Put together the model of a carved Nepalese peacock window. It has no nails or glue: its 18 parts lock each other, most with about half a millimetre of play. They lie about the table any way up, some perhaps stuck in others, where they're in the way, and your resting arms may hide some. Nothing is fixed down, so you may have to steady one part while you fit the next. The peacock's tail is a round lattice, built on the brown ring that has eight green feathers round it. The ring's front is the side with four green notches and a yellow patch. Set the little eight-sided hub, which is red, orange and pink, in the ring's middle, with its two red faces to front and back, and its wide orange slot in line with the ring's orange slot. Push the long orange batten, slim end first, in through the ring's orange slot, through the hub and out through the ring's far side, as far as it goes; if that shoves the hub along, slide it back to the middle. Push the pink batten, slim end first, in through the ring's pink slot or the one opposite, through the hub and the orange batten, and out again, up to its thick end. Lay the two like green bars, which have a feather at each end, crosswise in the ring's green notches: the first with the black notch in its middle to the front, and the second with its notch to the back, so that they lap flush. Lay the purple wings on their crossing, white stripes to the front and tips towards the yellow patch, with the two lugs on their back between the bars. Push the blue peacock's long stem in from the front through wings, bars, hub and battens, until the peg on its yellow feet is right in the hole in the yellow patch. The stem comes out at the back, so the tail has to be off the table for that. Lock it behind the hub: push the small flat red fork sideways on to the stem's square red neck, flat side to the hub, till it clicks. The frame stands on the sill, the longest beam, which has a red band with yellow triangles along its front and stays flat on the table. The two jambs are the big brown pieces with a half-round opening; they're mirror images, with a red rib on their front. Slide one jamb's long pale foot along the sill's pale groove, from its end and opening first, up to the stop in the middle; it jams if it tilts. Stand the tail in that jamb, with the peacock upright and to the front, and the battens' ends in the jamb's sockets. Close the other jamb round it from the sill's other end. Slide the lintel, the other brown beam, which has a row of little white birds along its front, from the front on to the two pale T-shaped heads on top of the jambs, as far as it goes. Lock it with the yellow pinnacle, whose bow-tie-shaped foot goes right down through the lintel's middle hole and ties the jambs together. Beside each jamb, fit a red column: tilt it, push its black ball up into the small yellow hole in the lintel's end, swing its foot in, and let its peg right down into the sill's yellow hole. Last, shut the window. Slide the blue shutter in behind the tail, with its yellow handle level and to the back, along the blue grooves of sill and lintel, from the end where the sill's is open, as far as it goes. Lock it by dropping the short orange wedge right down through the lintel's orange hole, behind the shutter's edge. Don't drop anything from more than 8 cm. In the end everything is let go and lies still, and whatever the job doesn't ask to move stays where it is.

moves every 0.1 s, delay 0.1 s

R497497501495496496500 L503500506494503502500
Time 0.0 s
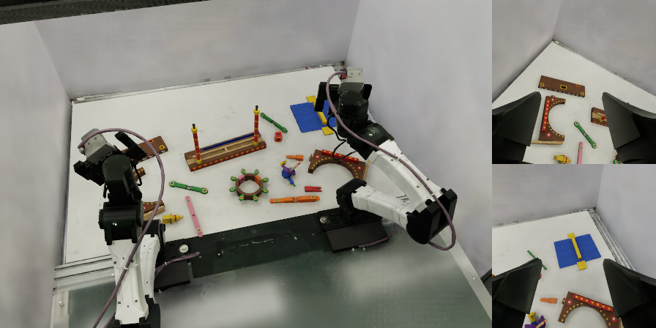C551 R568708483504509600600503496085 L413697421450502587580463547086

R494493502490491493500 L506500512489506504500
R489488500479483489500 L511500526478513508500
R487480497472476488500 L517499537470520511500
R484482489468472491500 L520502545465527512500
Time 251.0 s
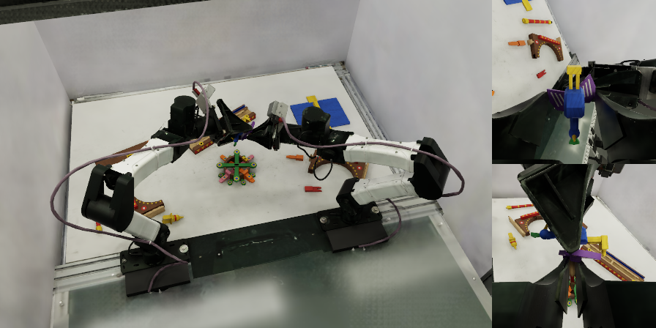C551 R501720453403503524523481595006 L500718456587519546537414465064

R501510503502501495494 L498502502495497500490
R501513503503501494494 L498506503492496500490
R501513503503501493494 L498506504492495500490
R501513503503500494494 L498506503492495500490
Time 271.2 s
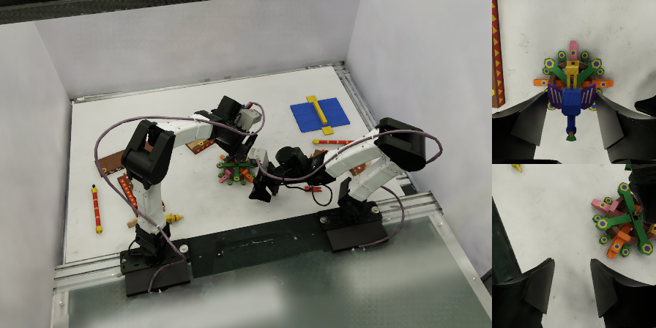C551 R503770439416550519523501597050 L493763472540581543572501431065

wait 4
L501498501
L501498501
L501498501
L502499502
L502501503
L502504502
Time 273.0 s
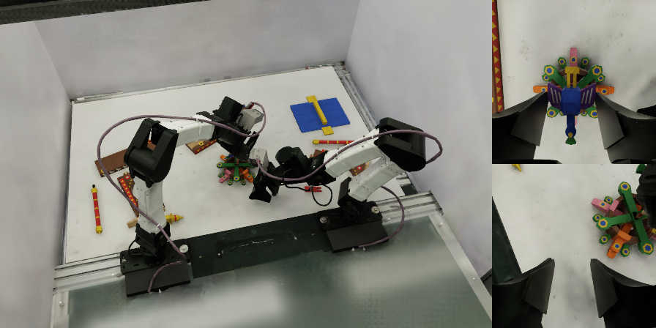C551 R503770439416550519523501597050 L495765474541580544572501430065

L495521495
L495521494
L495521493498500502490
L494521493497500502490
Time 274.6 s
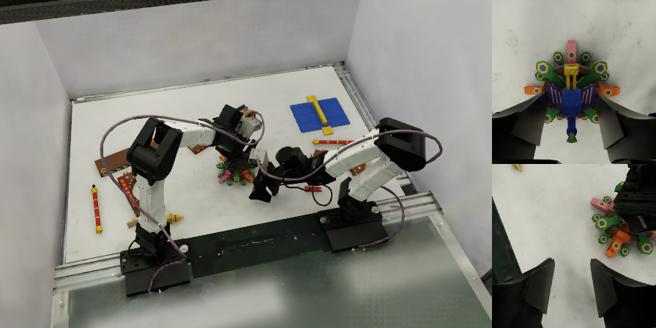C551 R503770439416550519523501597050 L494772472540582542572500431065

L501495501
L500498501
hold
hold
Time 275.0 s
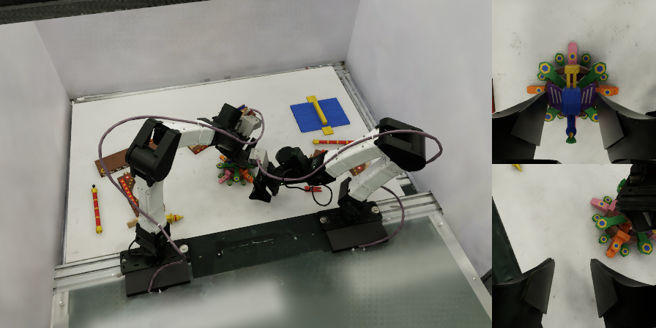C551 R503770439416550519523501597050 L494771473540581543572500431065

hold
L500501500501501498490
L500501500502501497490
L500502499503501497490
L500503498503501496490
L501504498503501496490
L501504499503501496490
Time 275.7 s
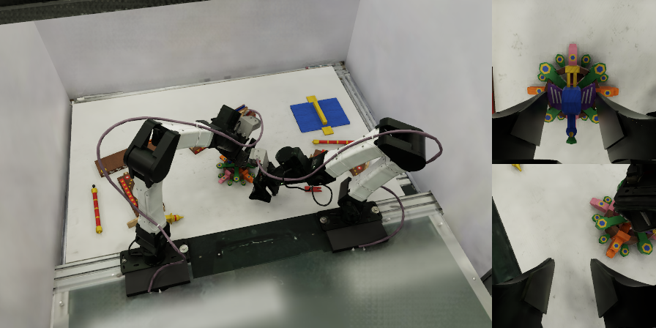C551 R503770439416550519523501597050 L494771473542579545572501431065

L500504499503501496490
L500504499502501496490
L500504499502501495490
L501506499502501496490
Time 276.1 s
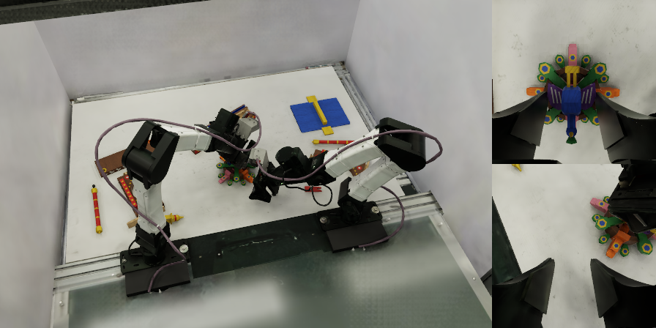C551 R503770439416550519523501597050 L494772472544576548572501431065

L500508499501501497490
L500507500
L500505500
L500506499
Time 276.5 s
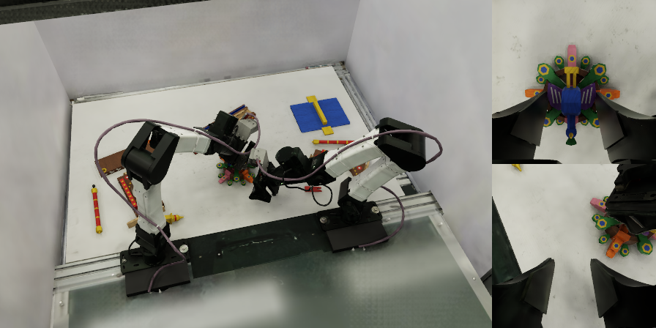C551 R503770439416550519523501597050 L494772472545575549572502431065

L499506499
L499506499
L499506499
L499505499
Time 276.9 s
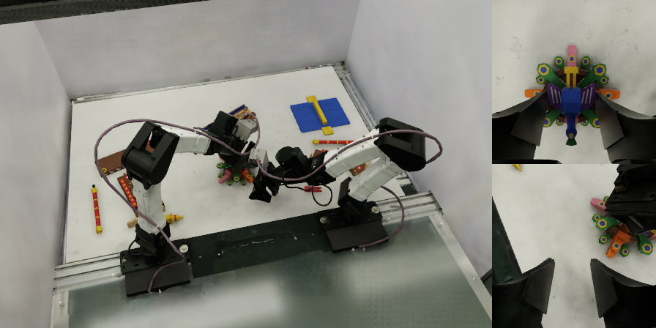C551 R503770439416550519523501597050 L494772472546574549572501431065

L499504499
L500504499
L500503499
L499503499
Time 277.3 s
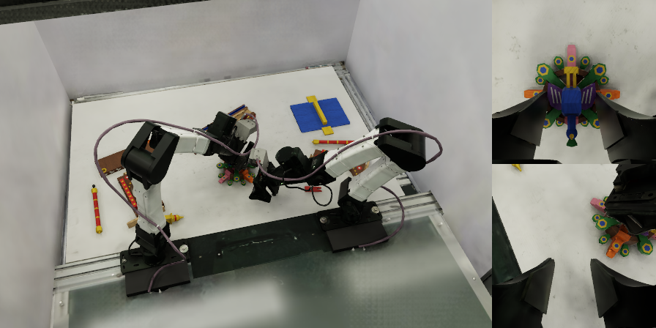C551 R503770439416550519523501597050 L494773472547574549572500430065

L499503499
L500503499
L500503499
L499503499
L499503499
L500503499
L500502499
L500502500
L500500500
hold
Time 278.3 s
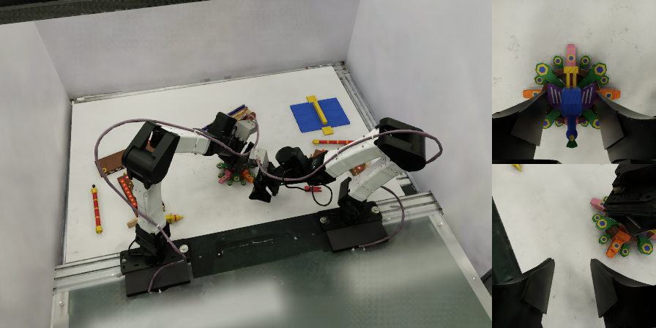C551 R503770439416550519523501597050 L494774472547574548572500430065

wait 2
L499500500
L499501500501500499490
L498501500
L498502500502500498490
L499502501
L499503501
L500504501
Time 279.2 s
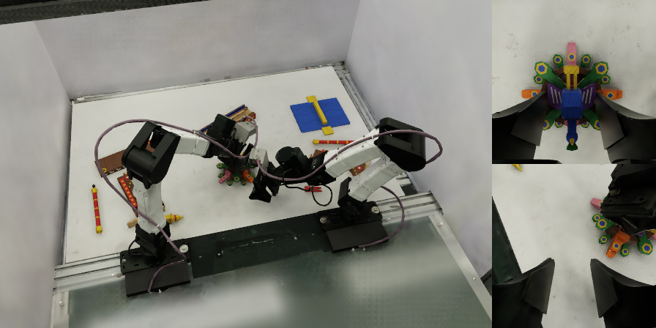C551 R503770439416550519523501597050 L493775472547573549572500431065

L500505501
L500505501
L500504501
L499503500
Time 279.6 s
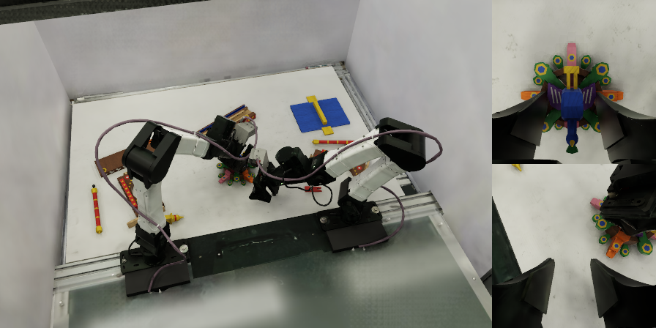C551 R503770439416550519523501597050 L493776472548573550572500430065

L499503500
L499503500
L499503500
L499503500
L499503500
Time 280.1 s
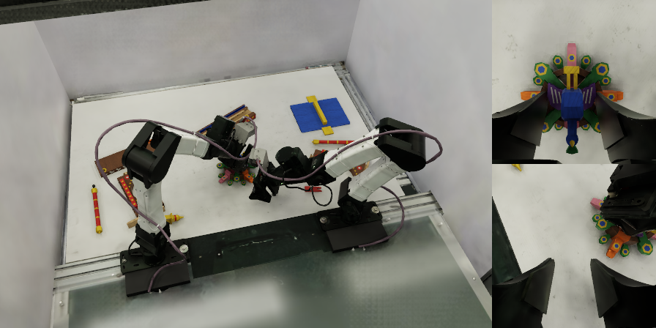C551 R503770439416550519523501597050 L494776472549572550572500430065

L499503500
L499503500
L499503500
L499503499
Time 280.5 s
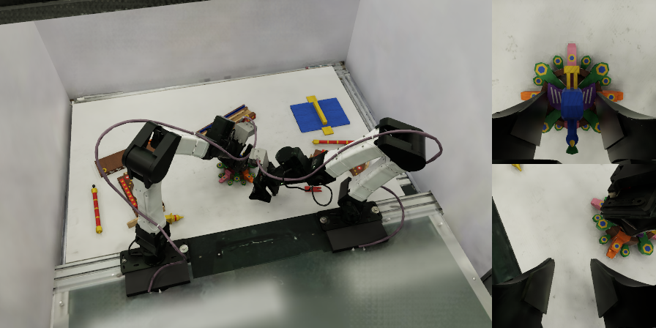C551 R503770439416550519523501597050 L494776473549572550572500430065

L499503499
L499501499
L500500500500500500490
L500500500500500500514
L500500500500500500509
L500500500500500500508
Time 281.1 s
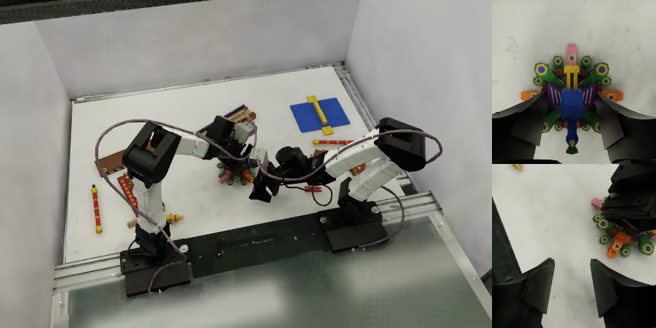C551 R503770439416550519523501597050 L494776473549571550572500430070

hold
L499500498
L499500498
L499500498
L499500498
L499500498
L499500498
L499500498
L499500498
L499500498
L499500498
hold
L499500498
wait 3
R502492503501501500500 L496492496
R503483507501502499500 L494484493
R511467513503504497500 L492475491
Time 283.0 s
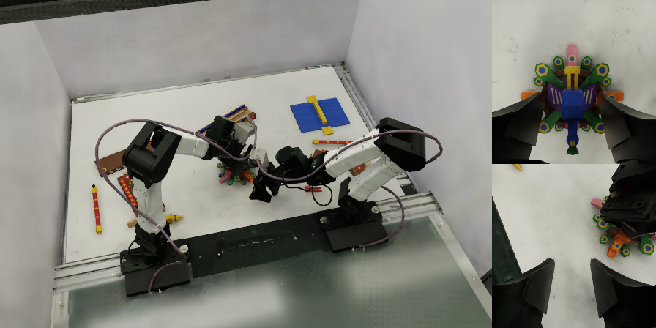C551 R504770439416551519523501597050 L493776472549572550572499430074

R516449519506506496500 L493466493
R529437526508510493500 L500455502506499496500
R544440529509512487500 L505448510510498494500
R564454528509515479500 L520444526515496490500
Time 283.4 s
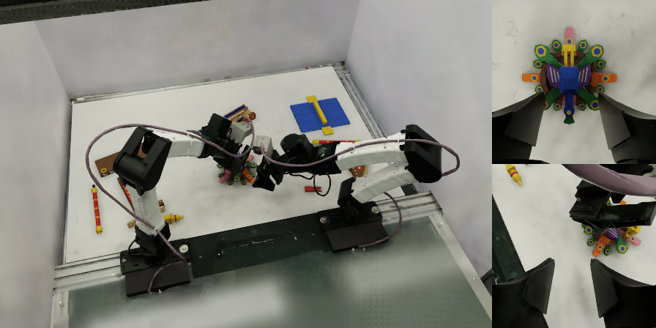C551 R507754442416549525526496596050 L490770467547575547572499431074

R577466527509516472500 L535440540519494486500
R588476524509517467500 L544437548521492483500
R593479523509517464500 L550437549522492481500
R598482522508518460500 L543446543519493482500
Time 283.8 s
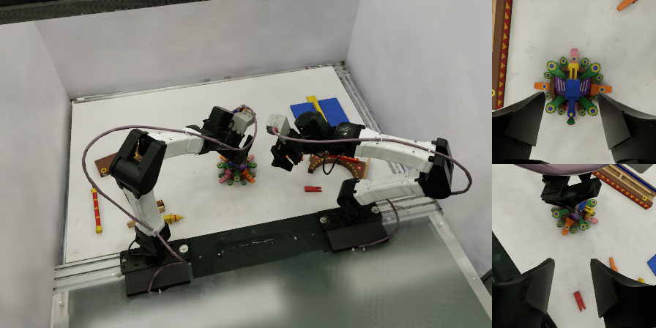C551 R524739450430559541537482591050 L494760472548567556575502434074

R600483521507518457500 L536452537516494484500
R600484522503517452488 L526459529513495487500
R599484521499517448488 L522462525512497488500
R591492524490515445491 L519467521511498490500
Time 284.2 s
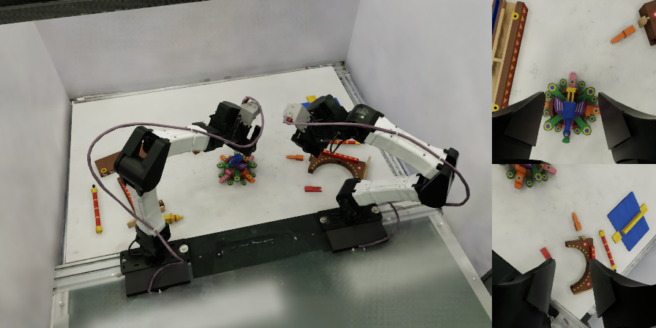C551 R549732458462575555543462582043 L500755478549560563579501438074

R584498523482512445500 L518469519510499491500
R575513526472508452500 L518470518510500491500
R567524527465506459500 L518470518510500491500
R557539524463503473500 L517472517509500491500
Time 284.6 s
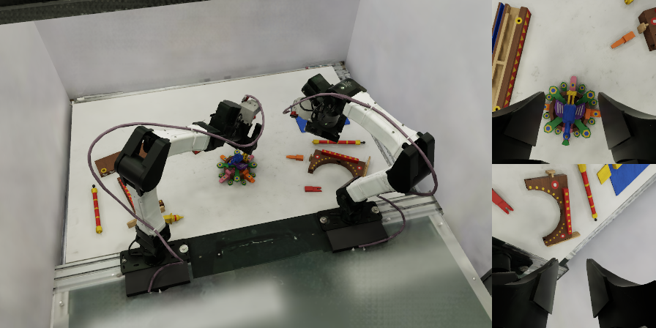C551 R570735468512591539536459584038 L501753479549558565579501439074

R548548521463501484500 L513479513507500493500
R539554514470500495500 L508487508505500496500
R531563509474500502500 L504495503502500498500
R522562501482499505500
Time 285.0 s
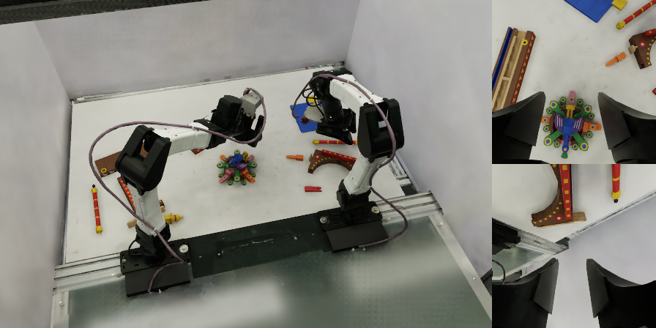C551 R585752475531595503537485592038 L505747483553550569579500439074

R515557498487499506500
R508543498494498504500
R505532499497499503500
R504518498
